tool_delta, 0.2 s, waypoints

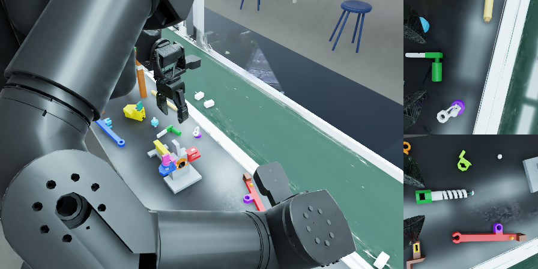R 128 616 320, -13 92 36, 94 1 33, 45. L -102 658 824, 0 100 0, 73 1 -68, 71. Camera 717, 0 66 75, 100 0 0

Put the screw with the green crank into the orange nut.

R482487525505485491501 L502499499500501501501
